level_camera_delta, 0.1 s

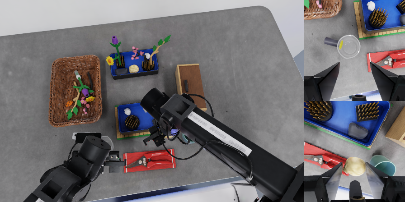R 54 639 133, -1 100 1, 86 0 51, 43. L -152 633 57, 4 94 34, 100 -4 -2, 63. Camera 743, 0 93 36, 100 0 0

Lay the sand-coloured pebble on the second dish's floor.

R474504520499486498457 L501500501501501500499
